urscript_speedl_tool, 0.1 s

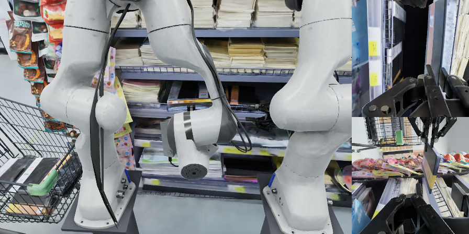R 254 563 774, -99 -3 16, 4 -100 7, 46. L 33 539 773, 3 12 99, -1 -99 12, 13. Camera 700, -3 59 81, 100 5 0

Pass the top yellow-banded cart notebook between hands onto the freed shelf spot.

speedl(in_tool([0.000, 0.000, 0.000, 0.00, 0.00, 0.00]), a=5) # right
rq_move(121) # right
speedl(in_tool([-0.074, -0.018, 0.009, -0.01, -0.44, 0.05]), a=5) # left
rq_move(254) # left
